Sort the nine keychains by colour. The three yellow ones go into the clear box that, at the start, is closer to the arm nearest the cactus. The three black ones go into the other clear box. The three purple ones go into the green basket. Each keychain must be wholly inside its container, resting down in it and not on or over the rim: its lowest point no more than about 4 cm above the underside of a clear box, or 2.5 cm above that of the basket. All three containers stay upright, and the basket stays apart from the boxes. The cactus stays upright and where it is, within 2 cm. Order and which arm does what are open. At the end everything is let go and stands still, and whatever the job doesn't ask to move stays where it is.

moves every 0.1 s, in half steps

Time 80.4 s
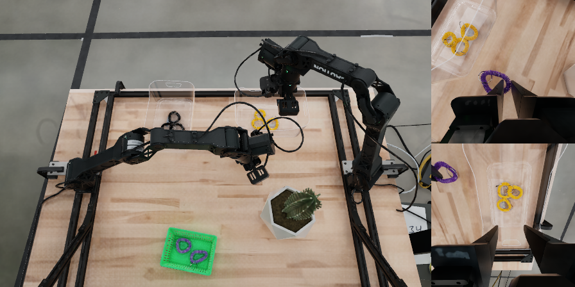C565 R551717388503600500502500600044 L526738345535591521543504410012

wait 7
L494498478500508503490
L477496422501528513490
L451492346501554523490
L418486290502578533490
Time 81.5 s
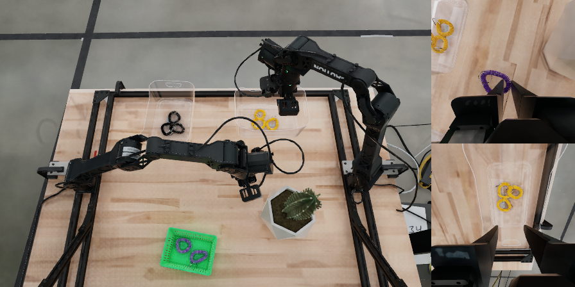C565 R551717388503600500502500600044 L519736324530595513518508402012

L382482269503592537490
L351476277503598540490
L334474303504596539490
L338474344505584533490
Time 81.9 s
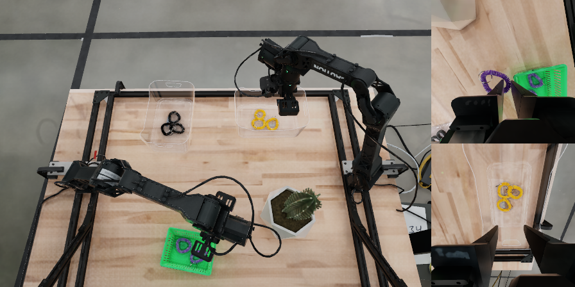C565 R551717388503600500502500600044 L493731285510599502459506409012

L363478391504568526490
L412486439502542517490
L465494478501516507490
L495498497
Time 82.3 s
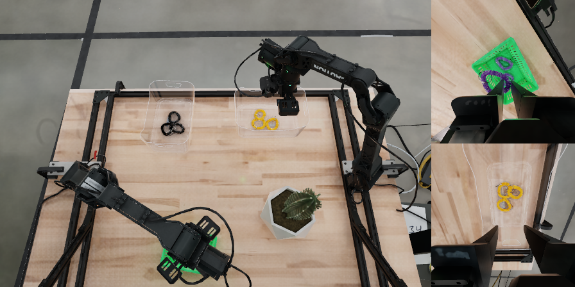C565 R551717388503600500502500600044 L474728271498600502431500427012

hold
hold
hold
L502522499
L502546499
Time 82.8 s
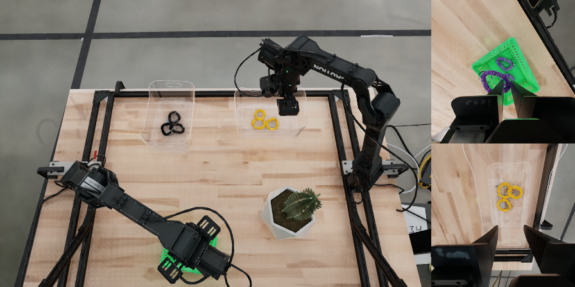C565 R551717388503600500502500600044 L474730271499600501432500427012

L502564499
L503564497
L502558496
L500552497
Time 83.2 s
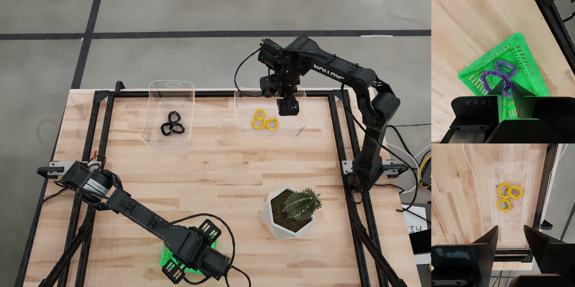C565 R551717388503600500502500600044 L475742270498600501432500427012

L499538498
L500526500
L500510500500502500514
L500502500500502500510
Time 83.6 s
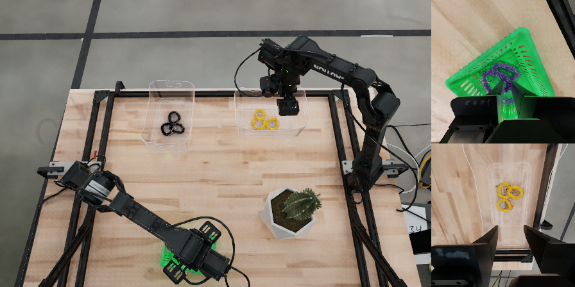C565 R551717388503600500502500600044 L475746270499600501432500427013

L498472501500500500508
L498448501
L485414510500500500524
L470398518500500500524
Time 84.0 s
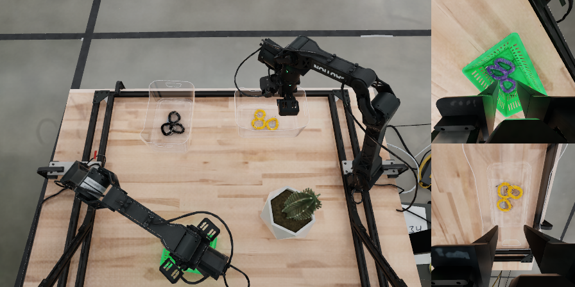C565 R551717388503600500502500600044 L473734271499600501432500427036

L456392525500500500515
L448396532
L467442520
L490482506
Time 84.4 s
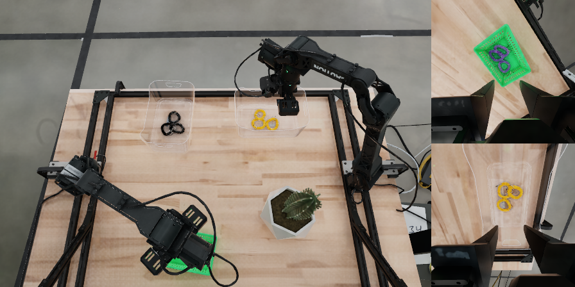C565 R551717388503600500502500600044 L466717276499600501432500427045

hold
hold
hold
hold
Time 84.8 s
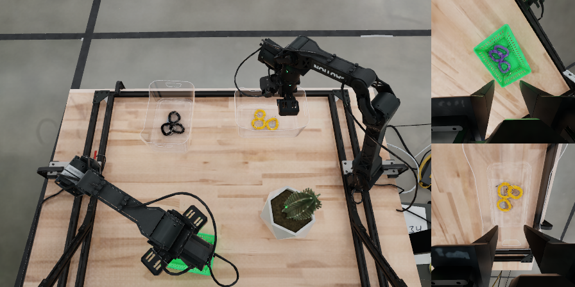C565 R551717388503600500502500600044 L466717275499600501432500427045

hold
hold
hold
hold
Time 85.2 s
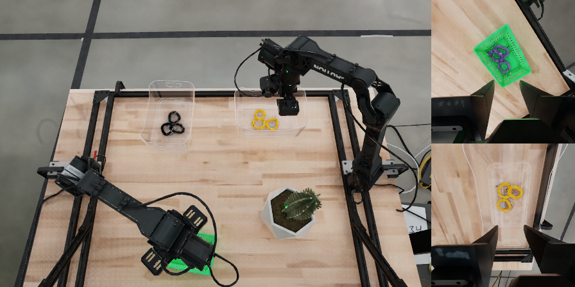C565 R551717388503600500502500600044 L466718275499600501432500427045

hold
hold
hold
hold
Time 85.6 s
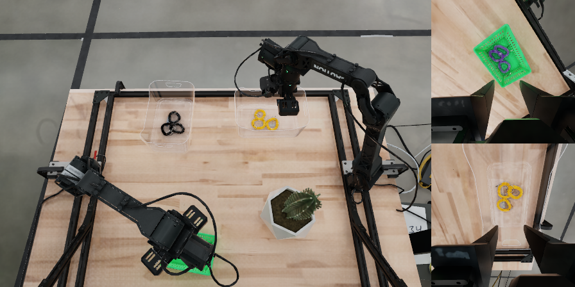C565 R551717388503600500502500600044 L466718275499600501432500427045

done
